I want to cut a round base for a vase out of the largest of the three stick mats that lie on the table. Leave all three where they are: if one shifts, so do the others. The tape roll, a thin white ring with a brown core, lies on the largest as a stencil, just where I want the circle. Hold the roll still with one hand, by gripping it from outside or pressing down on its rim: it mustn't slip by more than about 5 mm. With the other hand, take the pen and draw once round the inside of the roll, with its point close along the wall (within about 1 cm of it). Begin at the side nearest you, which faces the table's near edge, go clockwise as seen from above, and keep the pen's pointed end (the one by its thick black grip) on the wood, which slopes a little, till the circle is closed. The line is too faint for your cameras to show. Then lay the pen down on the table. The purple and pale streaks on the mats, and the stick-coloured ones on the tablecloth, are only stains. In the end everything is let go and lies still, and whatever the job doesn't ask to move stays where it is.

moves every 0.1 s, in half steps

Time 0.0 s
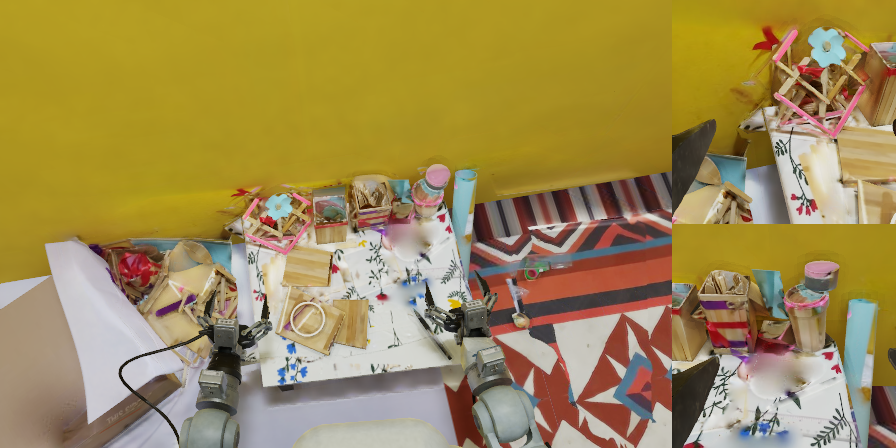C569 R558802344479529593597496523102e602772187 L452803336508527596600499492102e439775173

R500500500509486455460 L513510494498512501500
R500500500520472412460 L525520489496522501500
R494500500522466400460 L524528485494526502500
R493500498521466398477 L527528485497526503500
R493500498522466397489 L525530484497526503500
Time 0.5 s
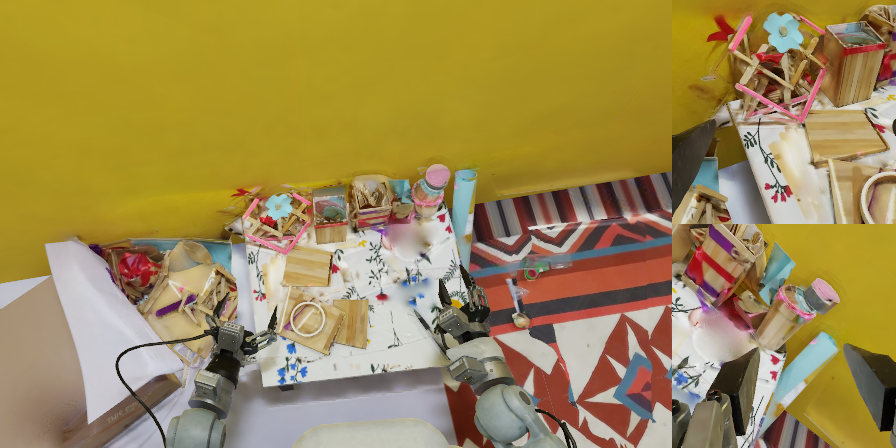C569 R559802344480529593556425535053e622764198 L460808333527530592596499472101e430772174

R493498498522466397500 L525532484496526501500
R493502498521466398500 L522530486497526503500
R493502498521466398500e562454576 L522530489497528503500
R493502498521466398500e547460567 L524532488497528503500
R496502498521466398500 L524532488498526501500
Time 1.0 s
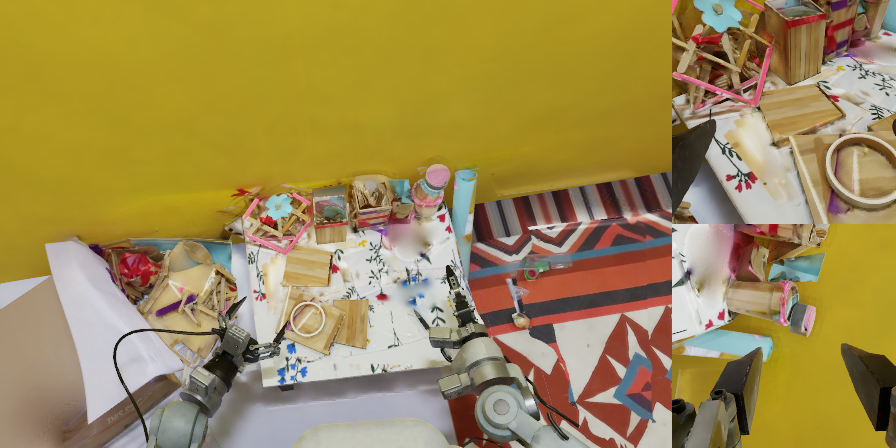C569 R559801344480530593459411520051e639752217 L467815329548532582586500449101e418770180

R496500498522466400500 L525532486498526501500
R496500498522466400500e516482537 L524534488498526501500
R496504498521468398500e506496516 L522532489500528500500
R503504500522470397500 L522534489500528500500
R495516488500476432500 L521536490500526500500
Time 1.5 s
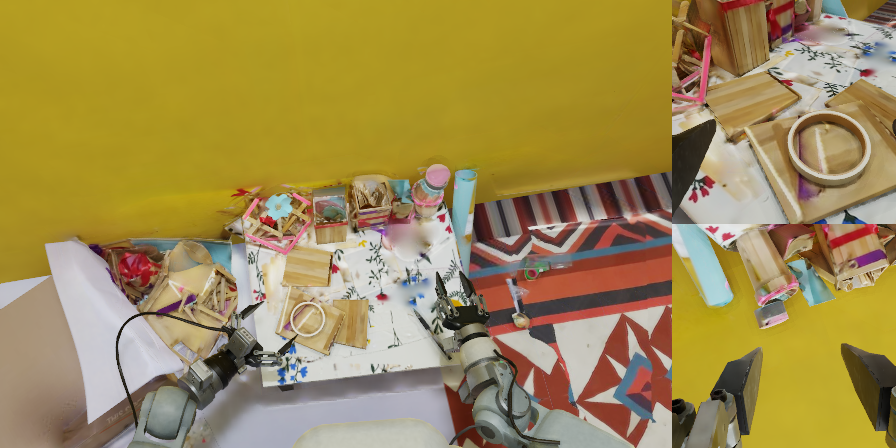C569 R558802343480532593403478487051e644746228 L474822325567532567571500429101e410771189

R493530477477486467500 L522536489499526498500
R487524472472488479500 L521534490500526500500
R486524475473486478500 L521534490500526500500
R489522478475486480500 L512522495500516500500
R490524479473486481500 L500510500
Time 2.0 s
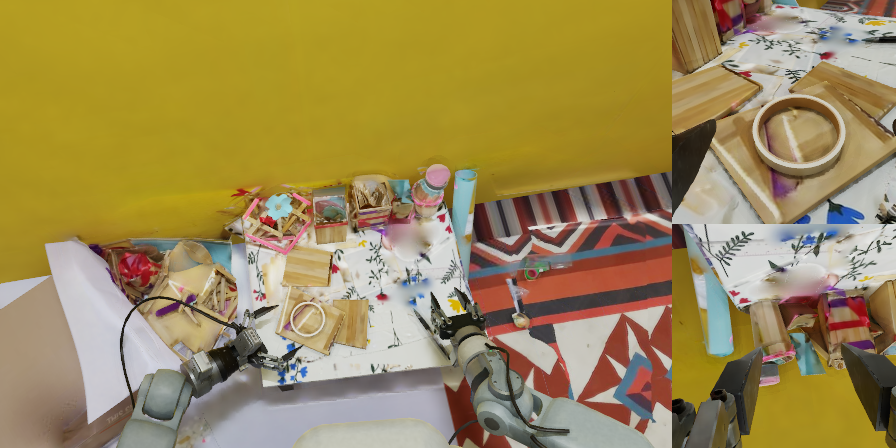C569 R556812336479559578403495478051e647742234 L479828323578532553556499417101e406773198

R490524479473484481500
R491524484473482481500
R491526484474482482500
R493526485474482482500
R496532483473482484500
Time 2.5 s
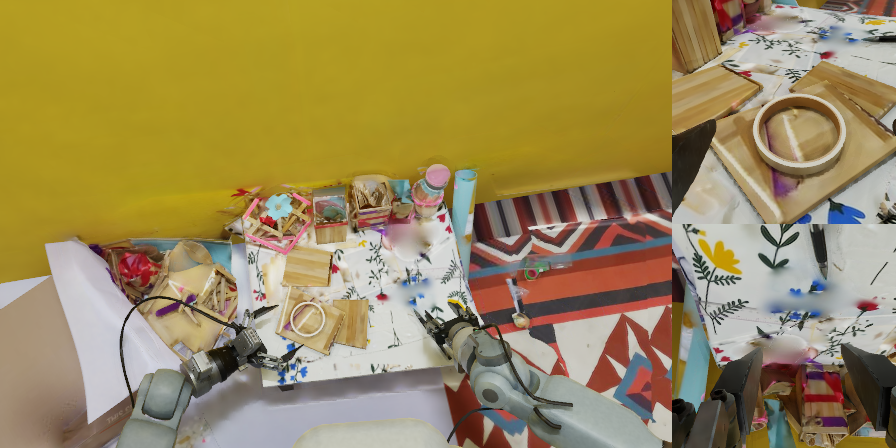C569 R553820329480580556408503462051e645745241 L478828323578532553556500417101e406773198

R494530487471482485500
R497532487474484485500e491510557
R496524495481486490500e504472578
R503522495484488490500
R504512499492492494500
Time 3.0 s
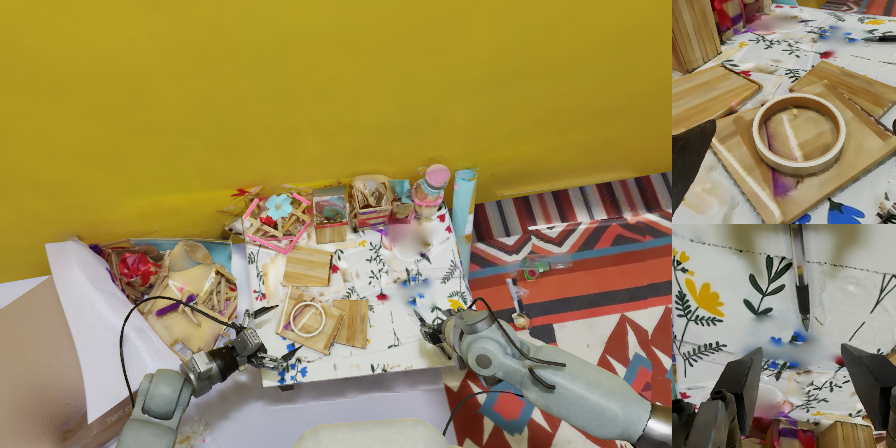C569 R552827325481591536413502450051e644745255 L478828323579532553556500417101e406773198

R504510499493494495500e503470540
R502514493490492495500e502464548
R504514499489492493500
R502514496489492493500
R503512497490492495500
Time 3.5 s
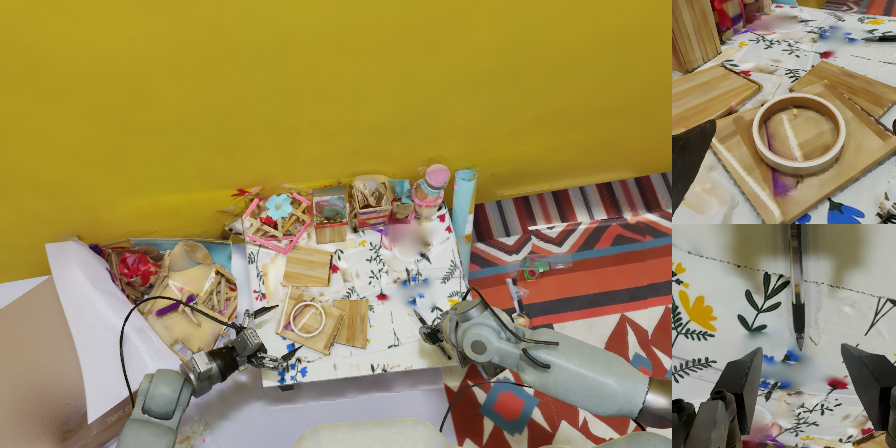C569 R551830324483595527417501444051e643738265 L478828323579532553556500417101e406773198

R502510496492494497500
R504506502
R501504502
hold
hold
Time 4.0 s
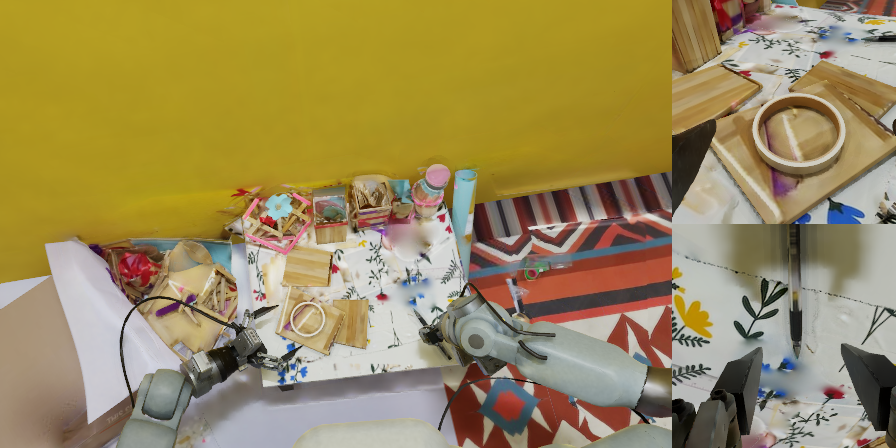C569 R551831323483596524418500442051e643736269 L478828323579532553556500417101e407774199

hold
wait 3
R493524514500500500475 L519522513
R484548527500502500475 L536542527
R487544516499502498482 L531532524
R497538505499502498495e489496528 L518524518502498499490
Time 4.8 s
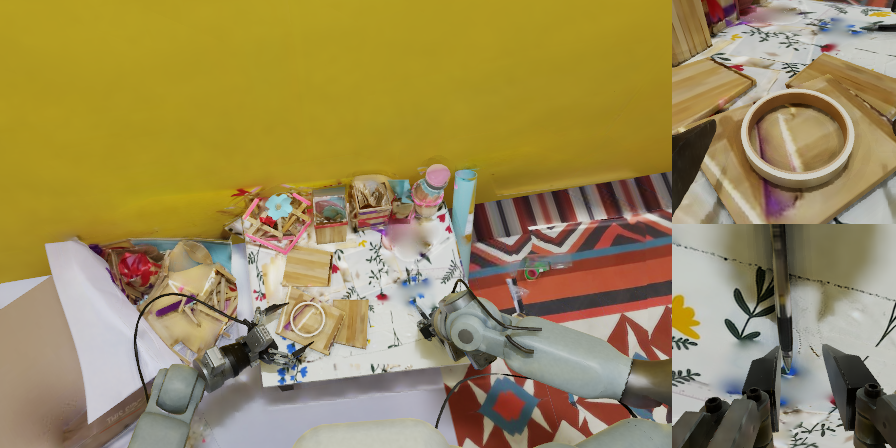C569 R549838327484596524418501443027e640740272 L484834326579532553556500417100e410778202

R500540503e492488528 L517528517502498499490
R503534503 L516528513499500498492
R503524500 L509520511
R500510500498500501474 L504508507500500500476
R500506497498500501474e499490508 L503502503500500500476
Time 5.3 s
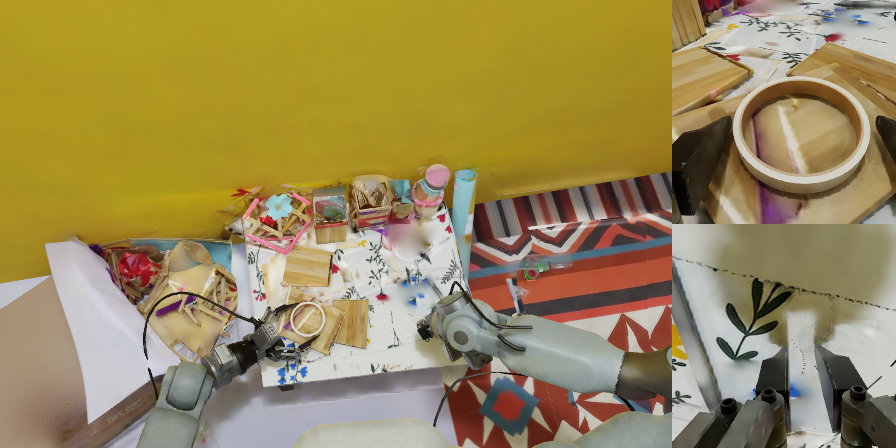C569 R549843328484596524418500443009e638739276 L486839328579531553556499417081e413781205

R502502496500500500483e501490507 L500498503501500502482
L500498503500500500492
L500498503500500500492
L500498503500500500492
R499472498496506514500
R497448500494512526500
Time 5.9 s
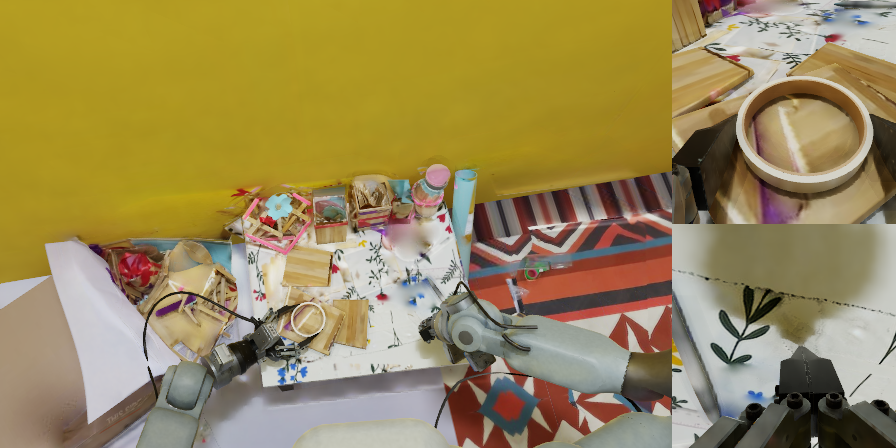C569 R549841326478595522416494446000e640735275 L486839328579531553556499417076e413781205

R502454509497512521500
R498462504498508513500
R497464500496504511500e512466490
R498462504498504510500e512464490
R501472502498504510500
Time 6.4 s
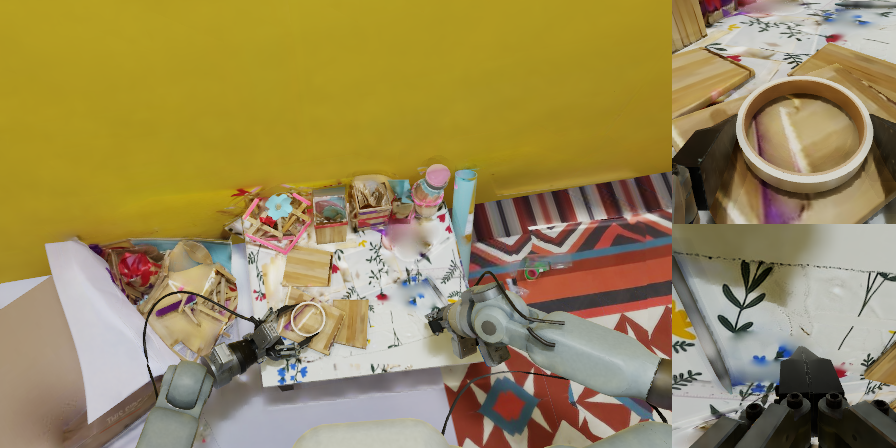C569 R549831327468592521414482451000e645727269 L486839328579532553556499417076e413781205

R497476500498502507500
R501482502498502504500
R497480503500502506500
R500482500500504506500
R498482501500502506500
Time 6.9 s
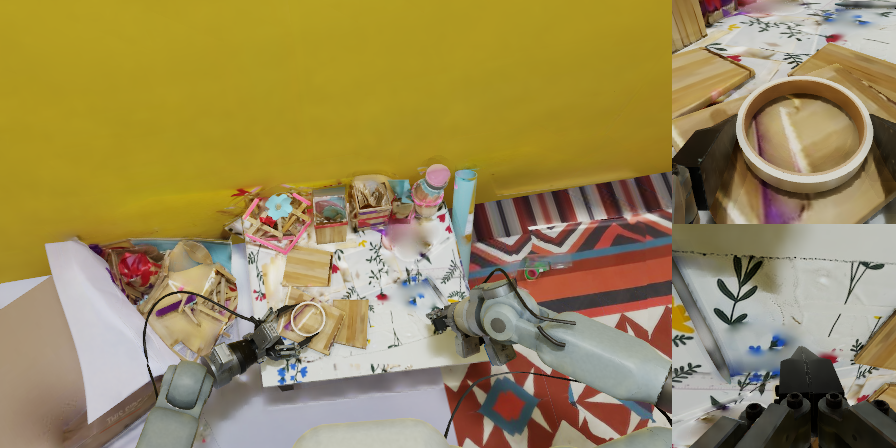C569 R549827327465591521414477454000e646725266 L486839328579532553556499417076e413781205

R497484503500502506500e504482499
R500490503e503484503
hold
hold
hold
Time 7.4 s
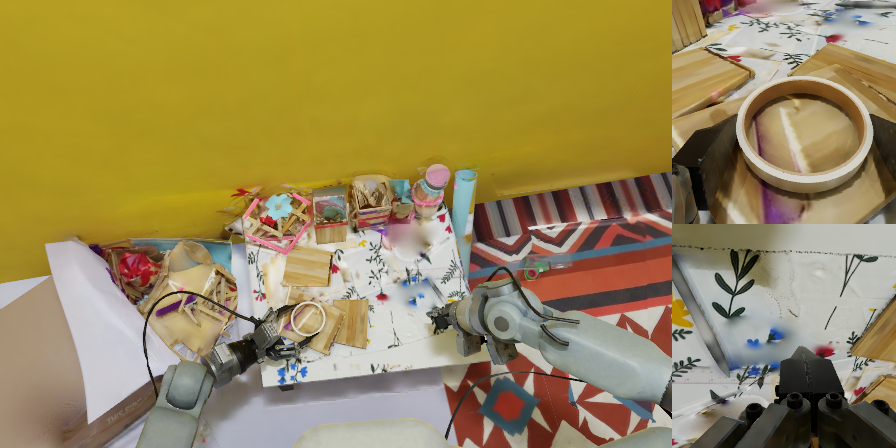C569 R549826327463591521414476454000e646723267 L486839328579531553556499417076e413781205

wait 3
R511510525502496490540
R521518553506492482540
R519514550504494486538
R522520550504496486519
R525528560507494481507
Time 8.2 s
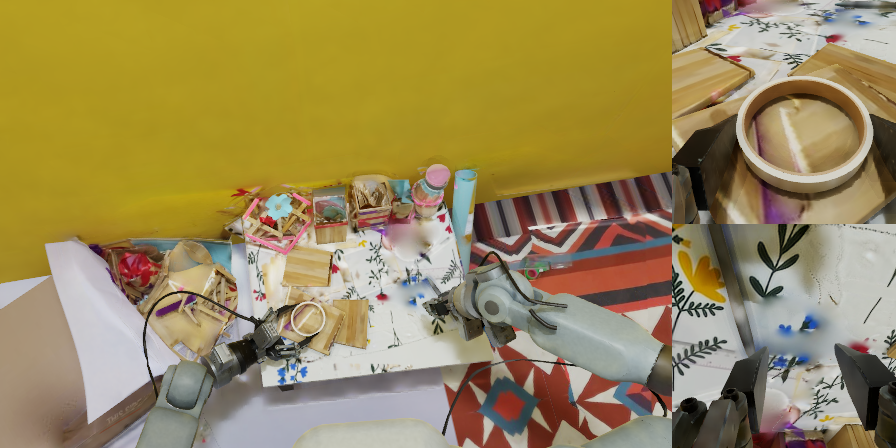C569 R553830337473594522415488449044e643725274 L486839328579531553556499417076e413781205

R519522547505496485500e480494544
R517532538503496485482e475492548
R521546543504492480481
R516536531503494485486
R512534514500500494500
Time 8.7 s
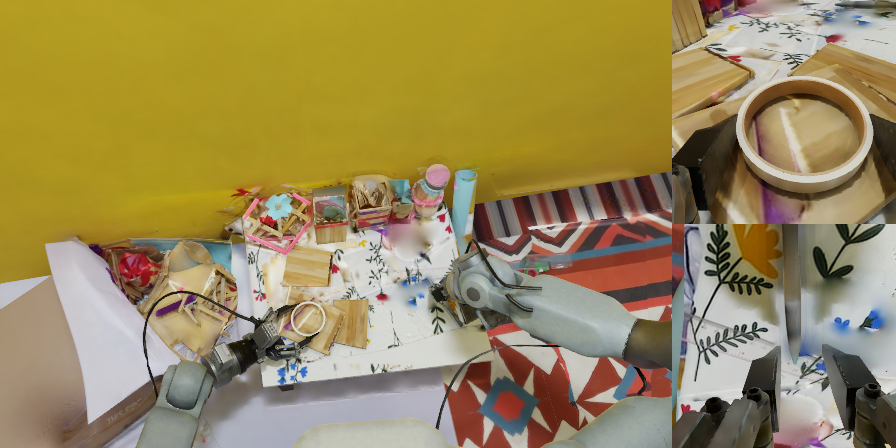C569 R556837346484596525417500445027e637726284 L486839328579531553556499417076e413781205

R505540506e485492523
R506538500e485488526
R507524502
R504512505500500497474
R501506502502500499474
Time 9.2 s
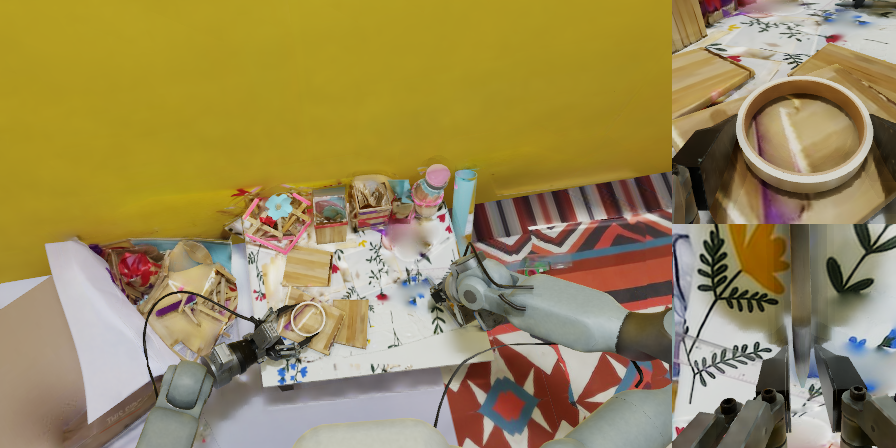C569 R557843347484596525416500445014e635725288 L486839328579531553556499417076e413781205

R500504500500500500484
R502504496499500498492
R503504497499500498492
R502502499500500500492
R500474497496506514492
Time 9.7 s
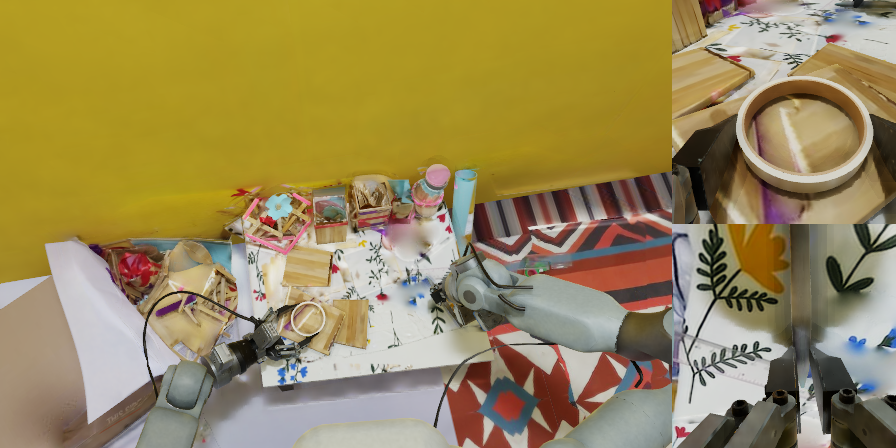C569 R556843346483596524416498446010e636724286 L486839328579531553556499417076e413781205

R499446498492514528492
R502412509492518533492
R498394507492516533492e539452441
R499430508497508521492e521466466
R502476506
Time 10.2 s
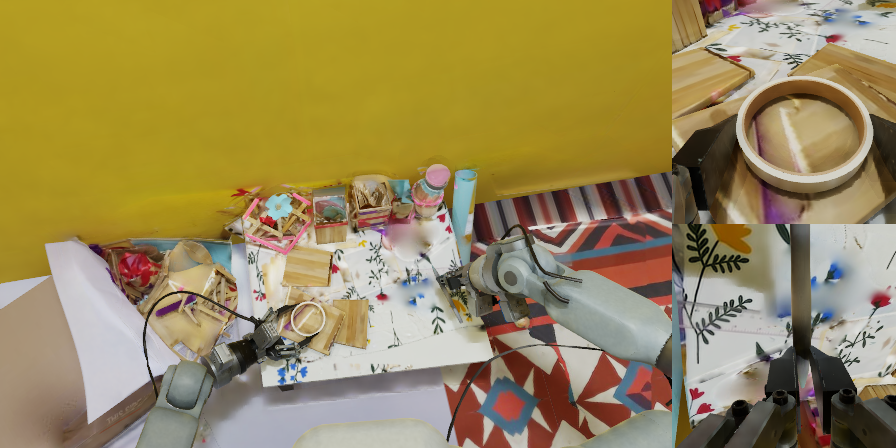C569 R556825347463591521414475456010e643717275 L486839328579531553556499417076e413781205

R500504497
R501502502
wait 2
R501500502482544507492
R501500502466586519492
R503502500459602522492 L500502500
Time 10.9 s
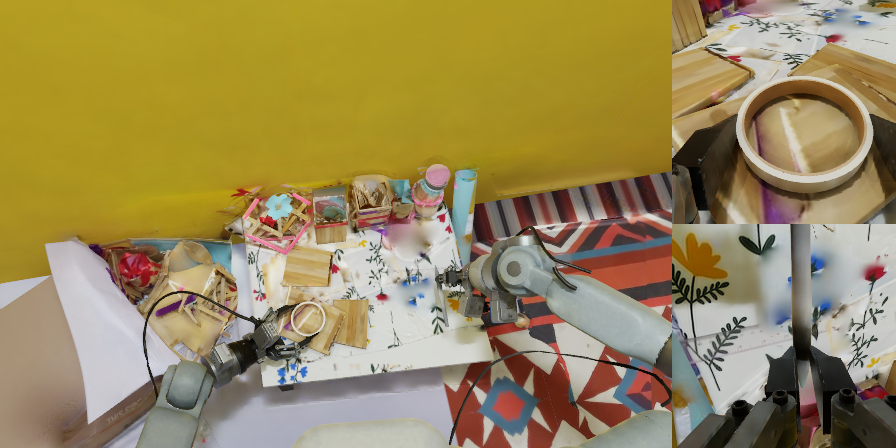C569 R556825346463591521407463498010e643718275 L486839328579532553556499417076e413781205

R504502499459600522492
R504502502460598521492
R505502503460600521492 L500504500
R477498491471562525492e502524487
R448492482484526527492e502526487
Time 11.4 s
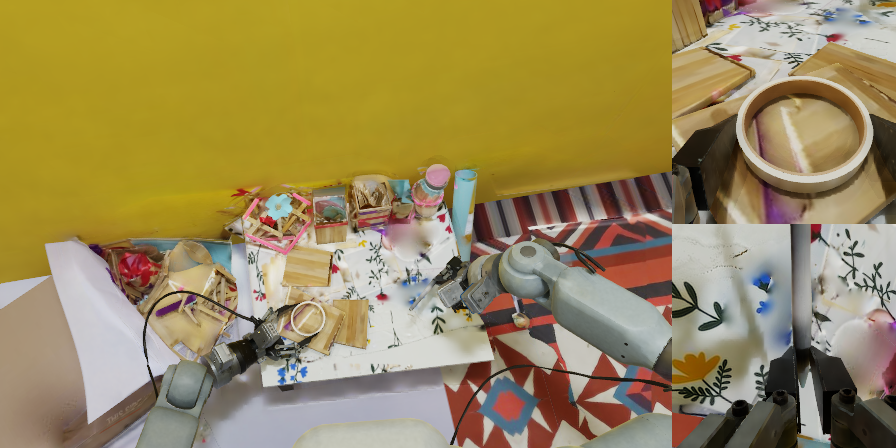C569 R553825345458589519443458571010e644721274 L486839329579532553556499417076e413781205

R454494484491510521492
R452494484491508521492
R436492478487510527492
R453496482491508521492
R456496485490508519492
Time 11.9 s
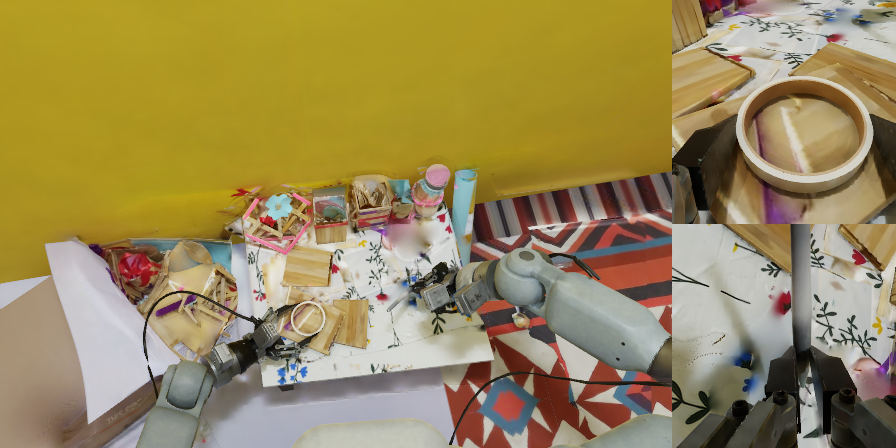C569 R540823341443581516459455579010e643724274 L486839329579531553556499417076e413781205

R439492478485510526492
R452496484490506519492
R454498484487506519492
R439494481482508526492
R453498485488506520492
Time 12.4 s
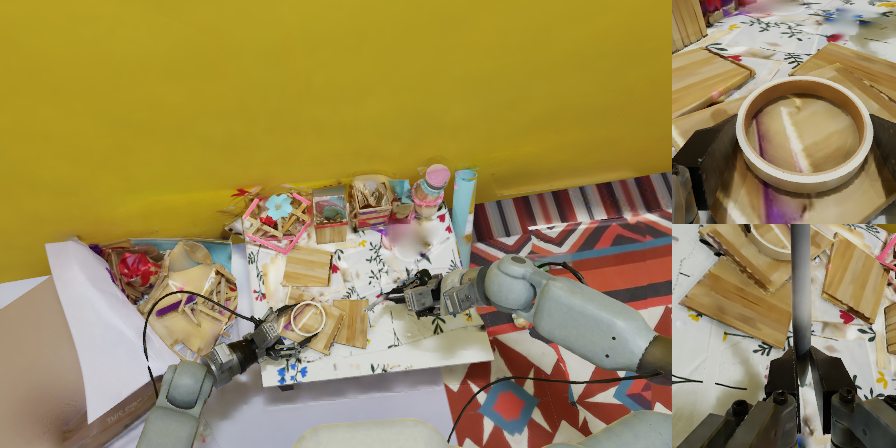C569 R526821336429569511473459587010e641728276 L486839329579531553556499417076e413781205

R454502484487506519492e491530502
R442498481483508523492
R452498484487506519492
R454500484487504519492
R442500481481506524492
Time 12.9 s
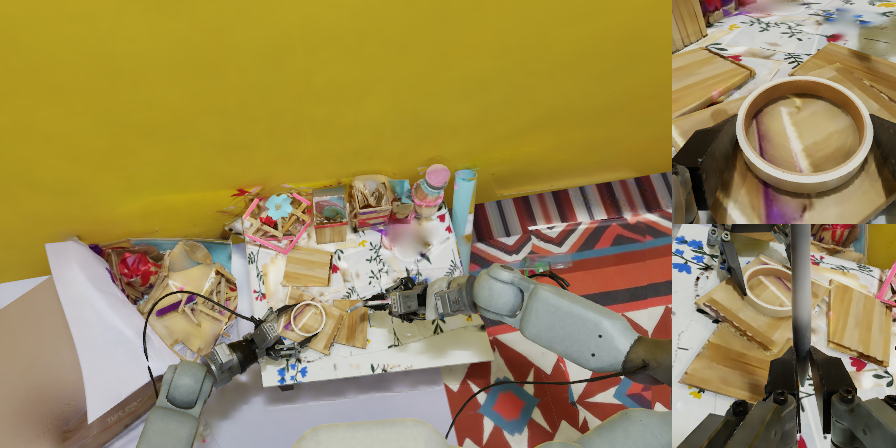C569 R513821331417556507485467593010e638735278 L486839329579531553556499417076e413781205

R452502484484504519492
R456504485484504519492
R443502483480504523492
R453504482485502516492
R456506485483502517492e475546505
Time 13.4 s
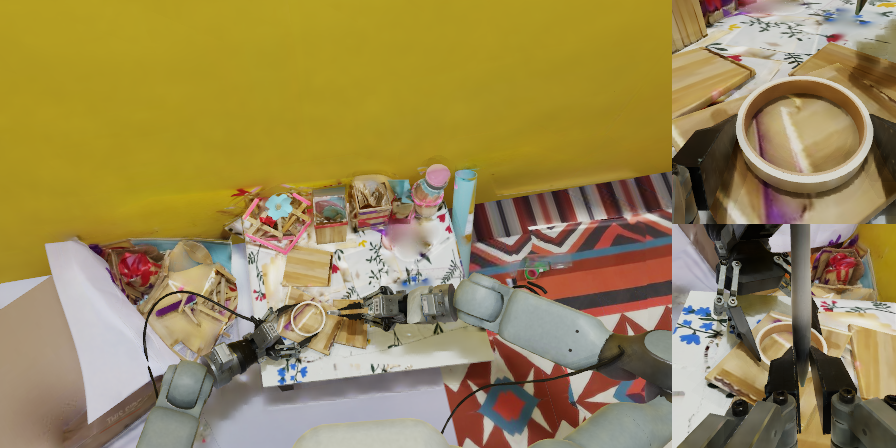C569 R500821326409542501492480598010e633744282 L486839329579531553556499417076e413781205

R444506484480502523492e469556503
R452510484484502519492
R465514490486502515492
R471514493486502515492
R471516491486500512492
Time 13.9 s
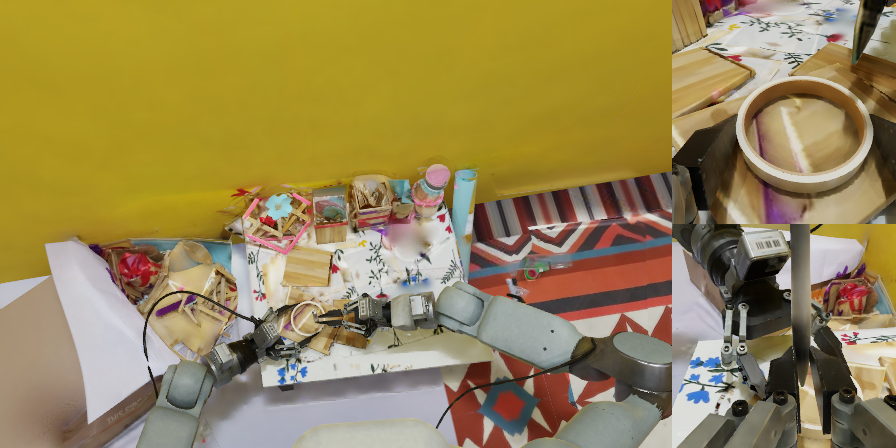C569 R489822322404527497495493600010e626754283 L486839329579531553556499417076e413781205

R478516493489500509492
R482512497494500508492
R490514498
R494514500
R494514500
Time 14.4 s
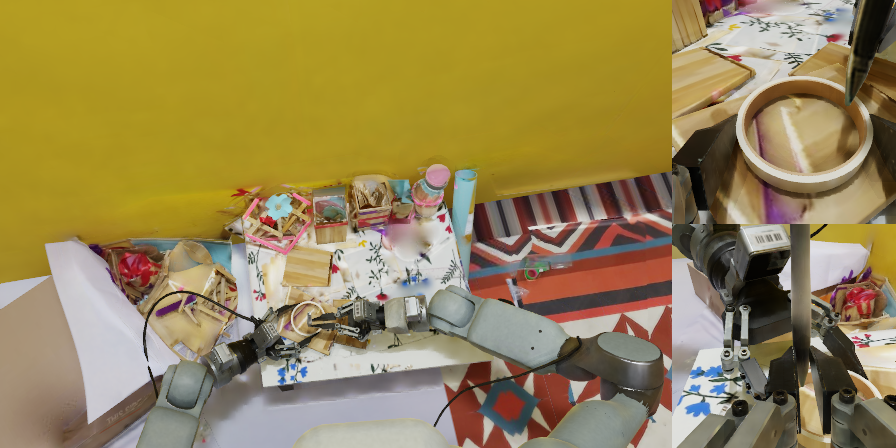C569 R485825322403523496495496600010e622758284 L486839329579531553556499417076e413781205

R494516500
R496518498
R497514497
R499506498
hold
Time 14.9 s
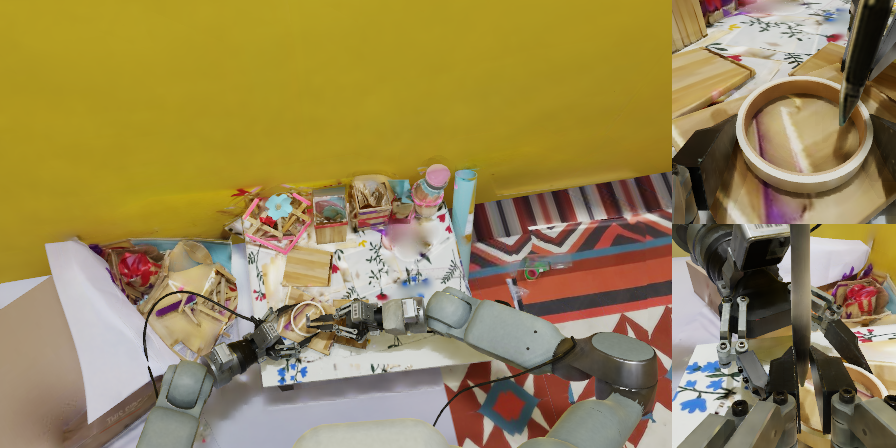C569 R484828321403523496495497600010e621760284 L486839329579531553556499417076e413781205

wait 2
R506514495
R513528491
R513530491
R509522495
R499512498
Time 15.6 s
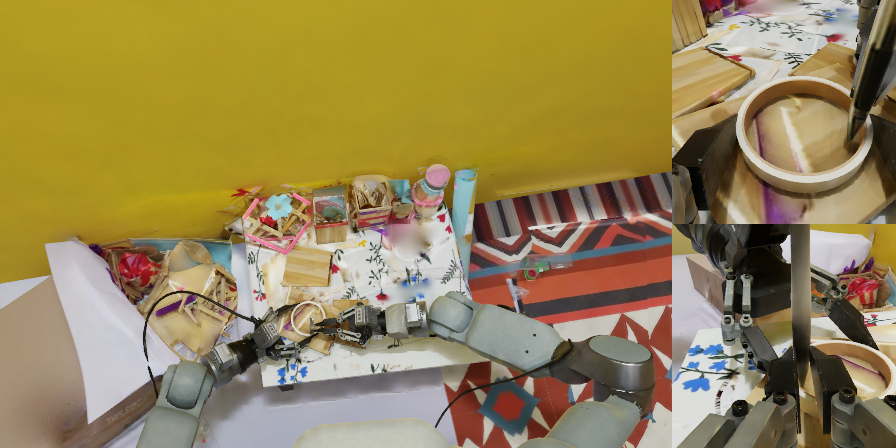C569 R486832320403522496495496600010e620761283 L486839329579531553556499417076e413781205

R496510498
R489506496
R485506497e492516494
R479506500e488518495
R478506505
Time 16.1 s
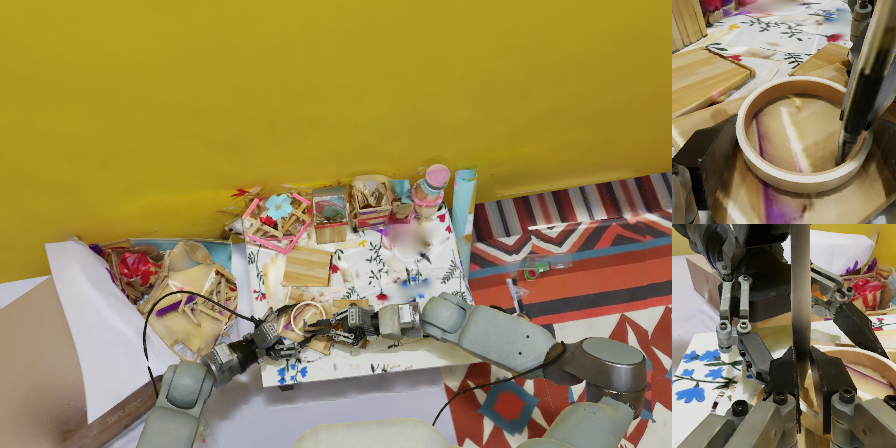C569 R482833320403522496495496600010e617764283 L486839329579531553556499417076e413781205

R479506513
R482506518
R485504526
R489504528
R495504531
